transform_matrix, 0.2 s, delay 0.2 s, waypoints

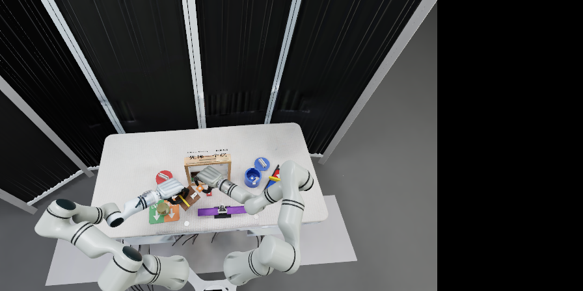R 355 22 168, -28 55 -79, 72 66 21, 25, tips -16 97 109, -32 119 134, -29 87 77, -41 86 60, -60 81 54. L 305 102 162, -41 -53 -74, 64 -74 18, 7, tips 14 97 104, 40 106 133, 36 84 80, 49 85 63, 64 81 53. Camera -121 -46 1233, 55 -2 -83, -6 -100 -1
right matrix: -0.632 0.723 -0.279 0.355 0.511 0.659 0.551 0.022 0.583 0.206 -0.786 0.168; gripper: 0.025; thumb: -0.016 0.097 0.109; index: -0.032 0.119 0.134; middle: -0.029 0.087 0.077; ring: -0.041 0.086 0.060; little: -0.060 0.081 0.054
left matrix: 0.649 0.643 -0.407 0.305 0.406 -0.745 -0.529 0.102 -0.644 0.178 -0.744 0.162; gripper: 0.007; thumb: 0.014 0.097 0.104; index: 0.040 0.106 0.133; middle: 0.036 0.084 0.080; ring: 0.049 0.085 0.063; little: 0.064 0.081 0.053

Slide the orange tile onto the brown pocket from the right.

right matrix: -0.646 0.731 -0.219 0.343 0.523 0.633 0.570 0.025 0.556 0.254 -0.792 0.168; gripper: 0.000; little: -0.060 0.081 0.055
left matrix: 0.656 0.636 -0.406 0.305 0.405 -0.751 -0.522 0.102 -0.636 0.178 -0.750 0.162; gripper: 0.000
